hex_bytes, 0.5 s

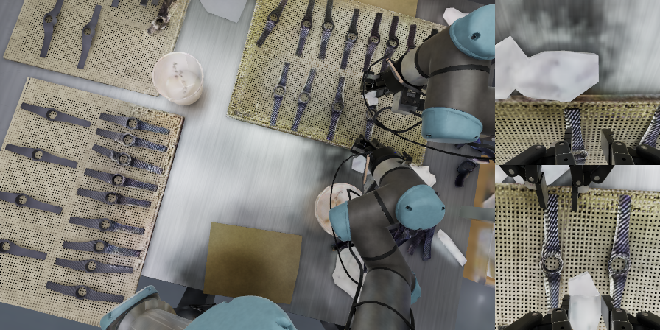R 371 609 263, 3 99 13, -98 0 19, 37. L 380 658 135, 16 80 58, -96 1 26, 36. Camera 708, 4 99 10, 100 -4 0

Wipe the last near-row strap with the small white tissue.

8367DB7EC7F9807804FFF8007C7803800800800962
